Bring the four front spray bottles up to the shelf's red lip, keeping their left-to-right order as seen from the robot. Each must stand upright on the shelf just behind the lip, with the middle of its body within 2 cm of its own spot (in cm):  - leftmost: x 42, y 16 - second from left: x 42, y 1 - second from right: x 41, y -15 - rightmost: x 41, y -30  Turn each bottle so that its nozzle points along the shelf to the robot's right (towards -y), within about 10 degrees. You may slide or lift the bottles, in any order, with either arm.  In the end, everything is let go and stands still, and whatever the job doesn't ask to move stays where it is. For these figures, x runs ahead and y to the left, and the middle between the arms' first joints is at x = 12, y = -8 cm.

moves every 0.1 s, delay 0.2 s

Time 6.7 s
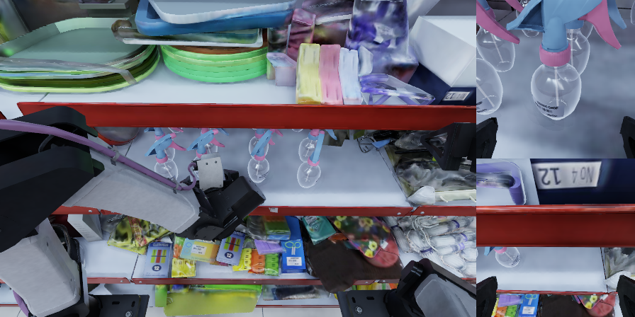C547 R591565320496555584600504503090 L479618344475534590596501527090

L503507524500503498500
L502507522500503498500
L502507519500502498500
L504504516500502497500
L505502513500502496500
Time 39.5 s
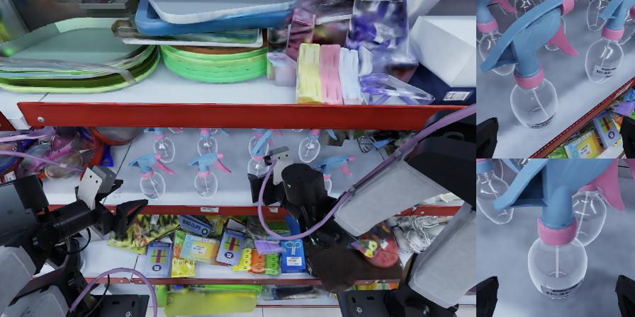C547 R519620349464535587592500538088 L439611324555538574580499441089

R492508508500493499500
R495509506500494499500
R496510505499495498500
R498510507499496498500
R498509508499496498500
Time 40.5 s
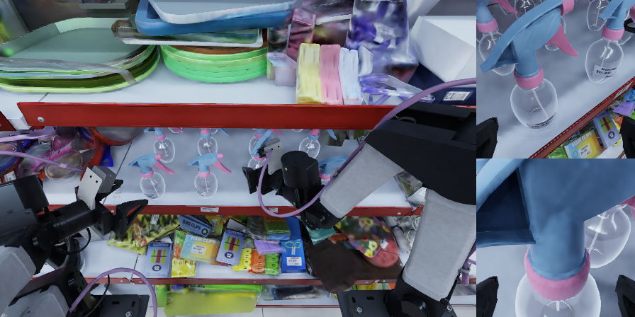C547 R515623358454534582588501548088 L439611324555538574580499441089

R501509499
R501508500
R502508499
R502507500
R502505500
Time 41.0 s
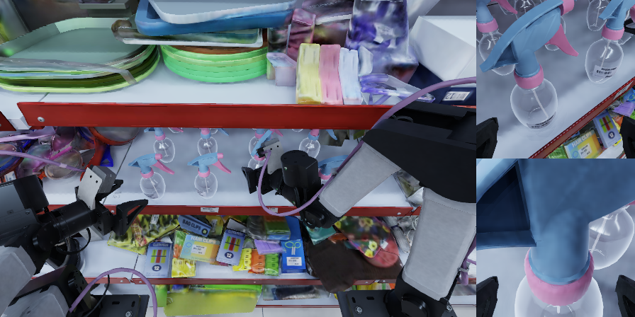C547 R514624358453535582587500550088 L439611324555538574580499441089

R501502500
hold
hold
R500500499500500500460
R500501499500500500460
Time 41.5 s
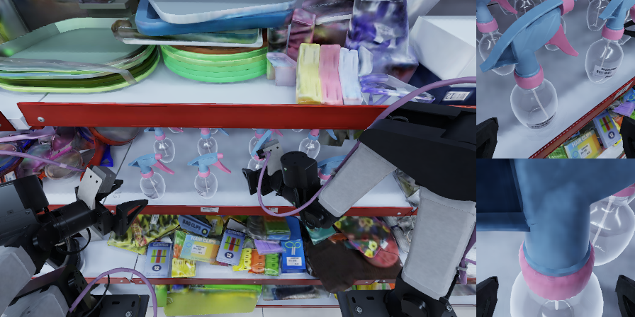C547 R515625358454536581587499550088 L439611324555538574580499441089

R500500500500500500460
R500501500500500500460
R500501499499500500460
R500501499499500500460
R504497494499504499490
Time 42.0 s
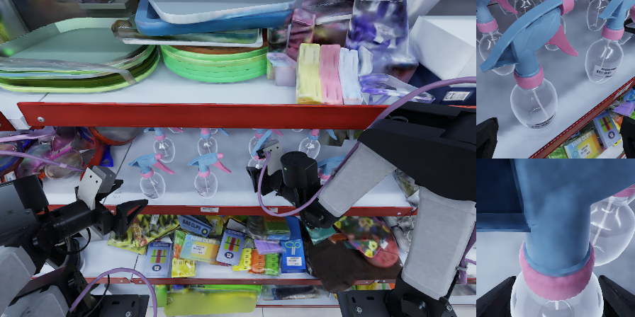C547 R515625358454535581587499550060 L439611324555538574580499441089

R508493490498507499490
R513492484499514499490
R515491479500519500490
R516495478500524500490
R520499479499528499490
R523501481499532498490
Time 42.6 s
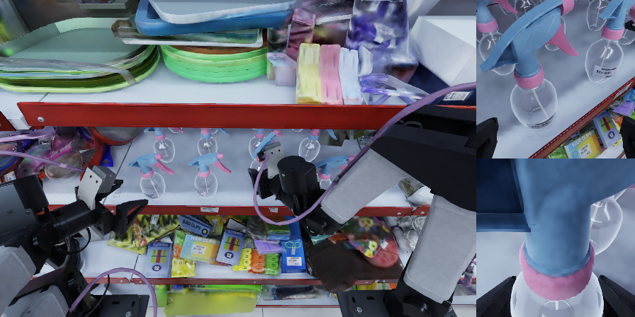C547 R516624355461536585590498543060 L439611324555538574580499441089

R524500481500534498490
R522498483501534498490
R522497484502533497490
R522496486502531496490
R521497487502528496490
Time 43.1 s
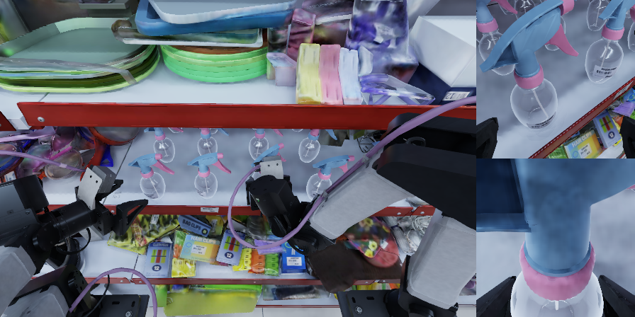C547 R518625346487538592599497515060 L439611324555538574580499441089

R521499488502525495490
R521502488501523494490
R521503488501521493490
R520501488502519493490
R517500490503515494490
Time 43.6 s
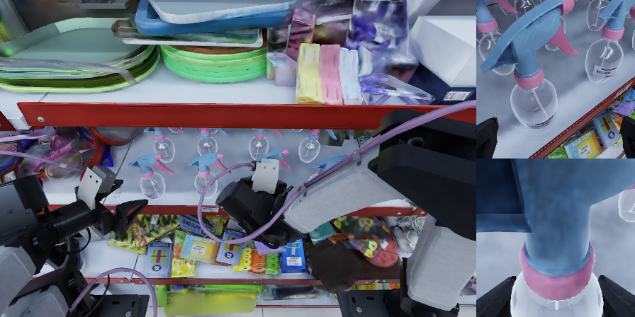C547 R518624343516538591599500483060 L439611324555538574580499441089

R514499492503510494490
R510497495503507495490
R507497496503505495490
R505499496503503494490
R504500496502502494490
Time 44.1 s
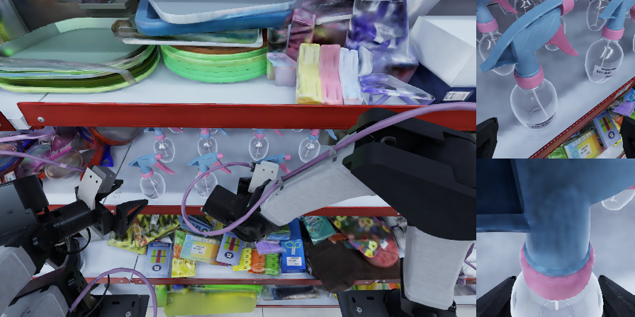C547 R519625342528538588595502469060 L439611324555538574580499441089

R504500496501501494490
R504500496501500494490
R505500495500500494490
R505500495500500495490
R505500495500500495490
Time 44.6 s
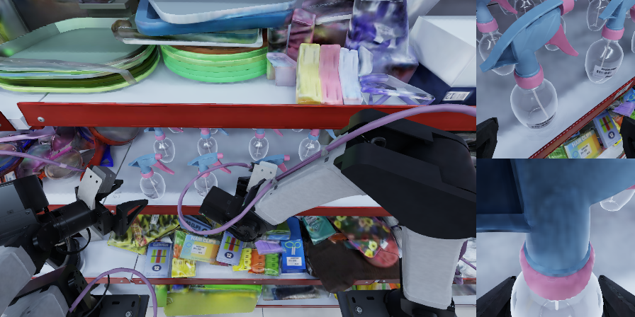C547 R518625343529536589595503468060 L439611324555538574580499441089

R505500495500500495490
R505500496500500495490
R505500497500500495490
R505500498500500496490
R504500499500500497490
R503499499
R502499500
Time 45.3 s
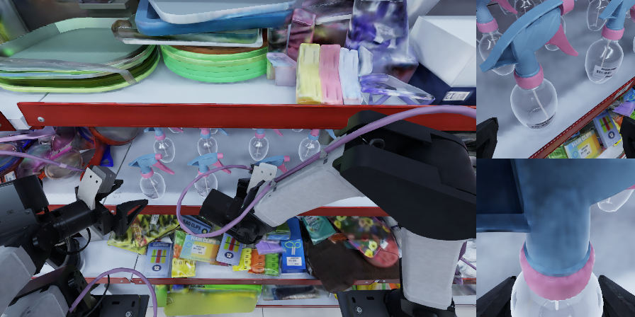C547 R519625342530535589595500468060 L439611324555538574580499441089

hold
hold
hold
R501499500501500500530
R500499500501500500530
R500500500500500500526
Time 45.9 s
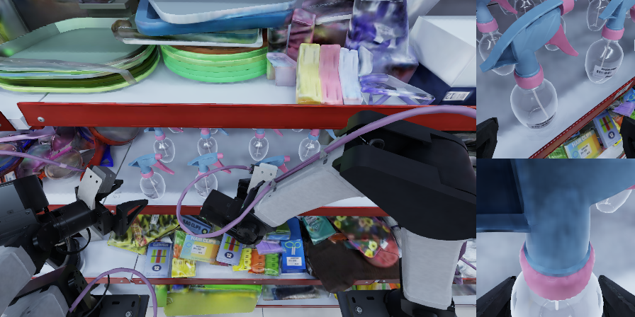C547 R519625342531535589595499468061 L439611324555538574580499441089

hold
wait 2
R502497491500501499500
R505496480499502497500
R502490469499500498500
R498485464500499500500
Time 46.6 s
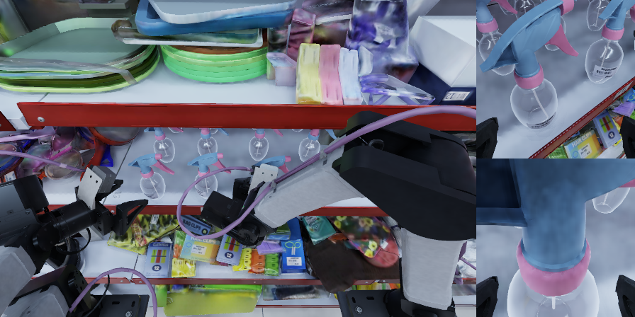C547 R520625340531534589595497468088 L439611324555538574580499441089

R500482468500494503500
R502478475500490506500
R515474484499489506500
R520474490499488506500
R524479493498487504500
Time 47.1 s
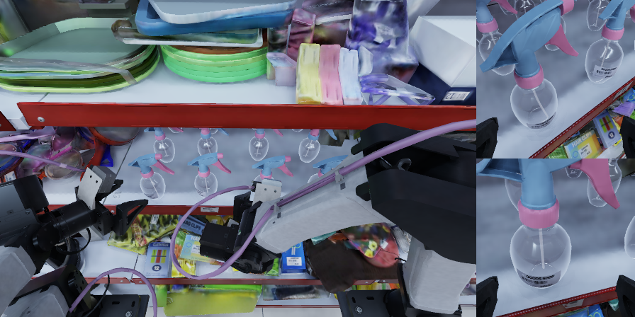C547 R521621328524535591597496476088 L439611324555538574580499441089

R527484494497487502500
R529486496496487501500
R514490499497490502500
R516492501497490501500
R521495501496488500500
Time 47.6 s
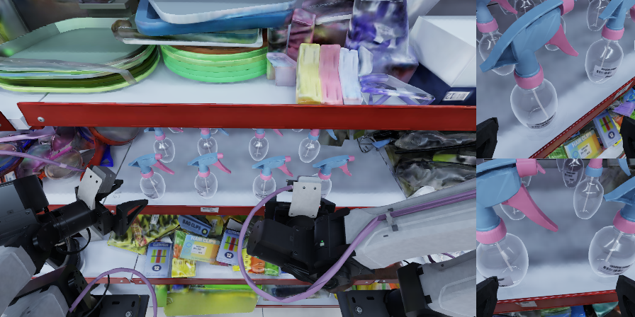C547 R536613324510535593600497491088 L439611324555538574580499441089

R533495499496486499500
R522492500497488501500
R515493500497487500500
R513496501496486499500
R517501499496487499500
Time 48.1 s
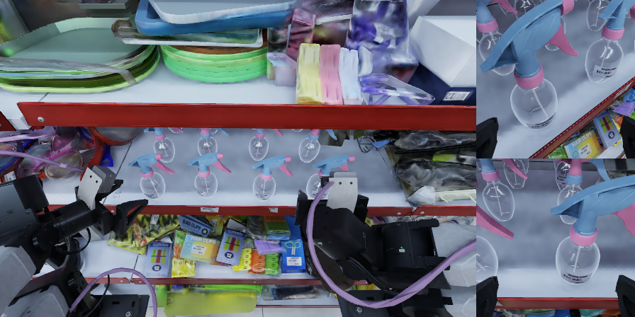C547 R549609324501536593600497500088 L439611324555538574580499441089

R513499498497487500500
R505503497496487498500
R503506498495488497500
R501504498496490498500
R499501498498491501500
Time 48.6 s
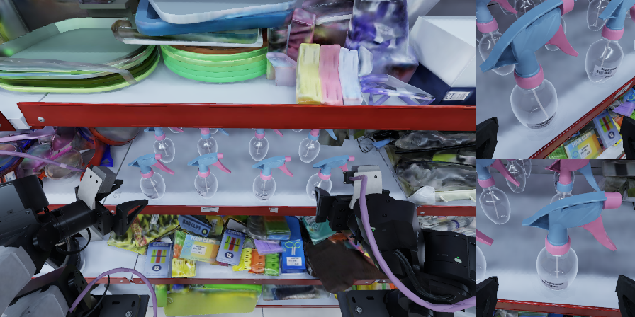C547 R558607324493537593600498508088 L439611324555538574580499441089

R498499498499492502500
R498499499499493502500
R498497500500494503500
R498496501501495504500
R496495501501495504500
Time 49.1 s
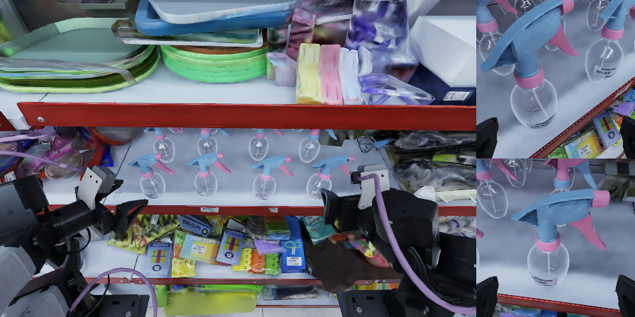C547 R561607324491538592599496512088 L439611324555538574580499440089

R494497500501495504500
R492497500500495504500
R492496500501496504500
R493496500501496504500
R493495501501497504500
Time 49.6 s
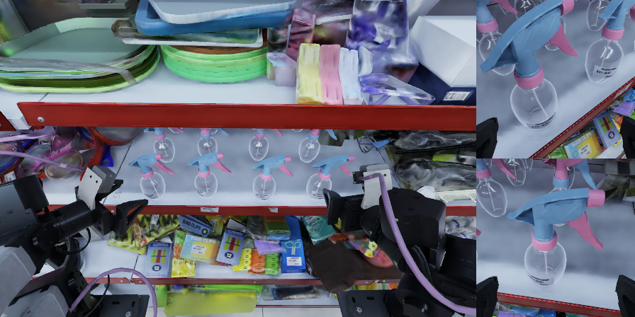C547 R562607324490539592599496513088 L439611324555538574580499440089

R494495501501497504500
R496495501502498503500
R497495501502499503500
R498495501502500502500
R499497501
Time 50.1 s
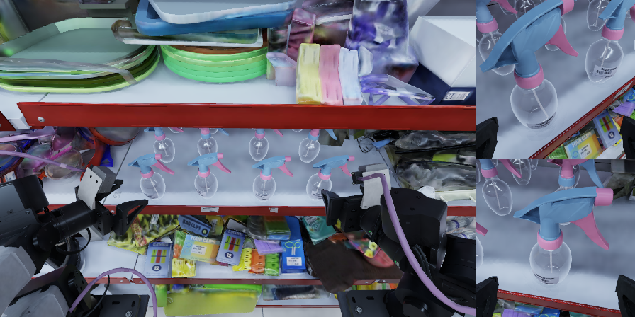C547 R561607324486539591599498516089 L439611324555538574580499440089

R499498501
hold
hold
hold
hold
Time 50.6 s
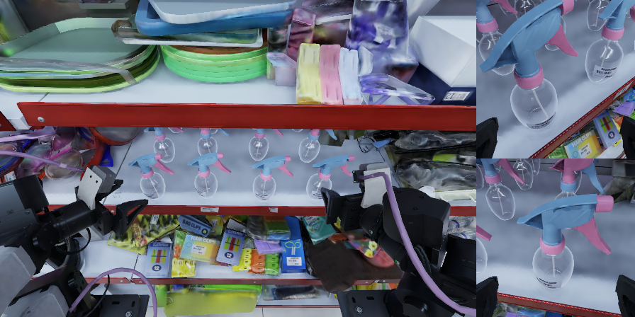C547 R560606325485538592599500516089 L439611324555538574580499440089

hold
hold
hold
hold
hold
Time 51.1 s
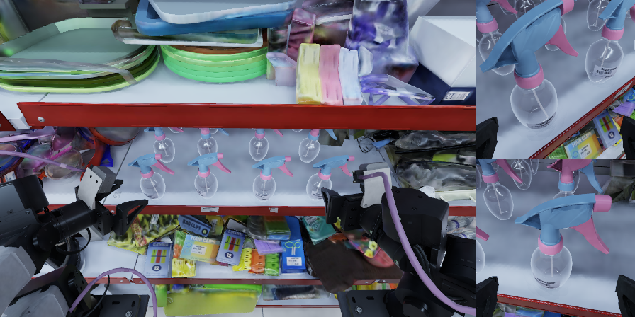C547 R561606325486538592599499515089 L439611324555538574580499440089

hold
hold
hold
hold
hold
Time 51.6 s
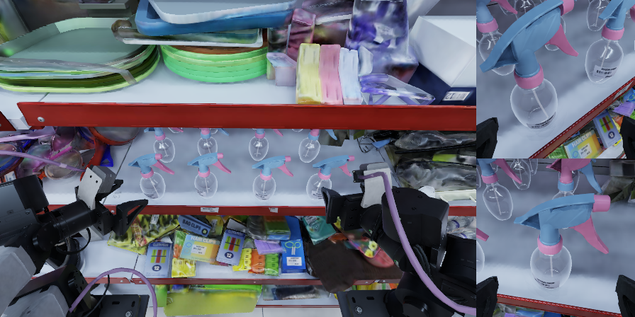C547 R561606325487538592599499515089 L439611324555538574580499440089

hold
hold
hold
hold
hold
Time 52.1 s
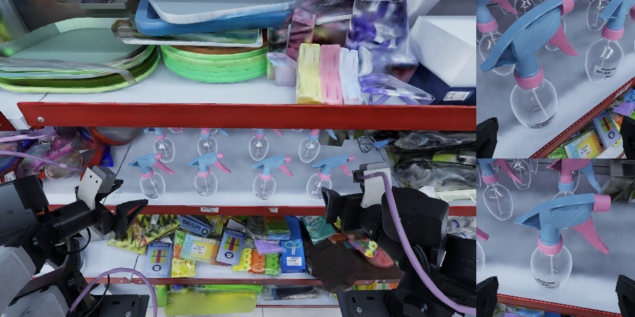C547 R561606325487538592599499515089 L439611324555538574580499440089

hold
hold
hold
hold
hold
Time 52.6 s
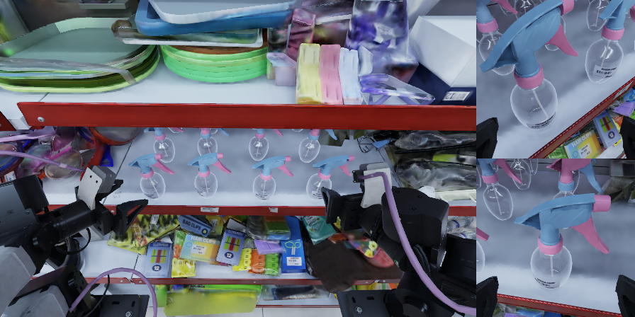C547 R561606325487538592599499515089 L439611324555538574580499440089

done
